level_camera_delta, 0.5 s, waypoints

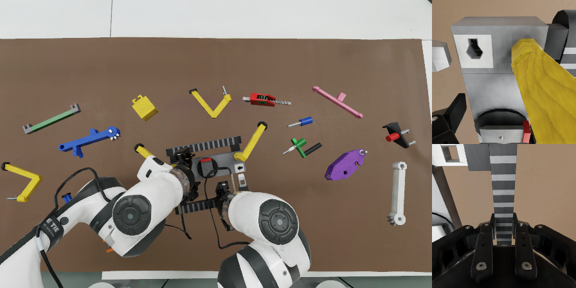R 12 702 -102, -26 97 -4, 18 1 -98, 25. L -64 710 2, 22 95 23, -17 -19 97, 87. Camera 748, 0 99 11, 100 0 0

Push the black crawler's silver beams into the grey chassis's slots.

R500500500500500500475 L499498497499499500442
